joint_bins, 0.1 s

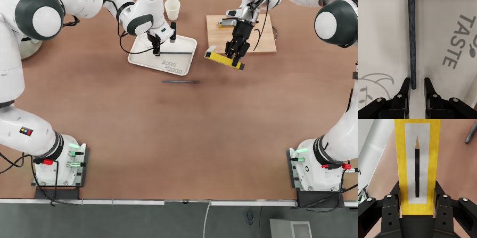R joints 19 44 4 -91 34 84 -97, 385 -187 112, -83 29 -48, 56 44 -70, 45. L joints -20 39 -19 -108 22 143 38, 505 149 23, 1 2 -100, -100 1 -1, 22. Camera -222 21 1028, 35 2 -94, 2 -100 -1

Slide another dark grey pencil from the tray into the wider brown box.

128 128 128 128 128 128 128 16 128 128 128 128 128 128 128 64
